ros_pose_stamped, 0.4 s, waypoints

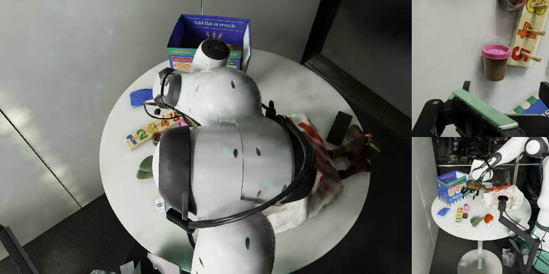R 550 304 98, 11 26 -96, 31 91 29, 87. Camera -52 -1 981, 50 21 -84, 40 -92 0
pose: {position: {x: 0.5498, y: 0.3044, z: 0.0982}, orientation: {x: 0.165, y: 0.975, z: 0.141, w: 0.034}}
gripper: {position: 0.0875}

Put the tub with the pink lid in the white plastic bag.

pose: {position: {x: 0.5435, y: 0.3021, z: 0.0906}, orientation: {x: 0.162, y: 0.977, z: 0.134, w: 0.022}}
gripper: {position: 0.0876}
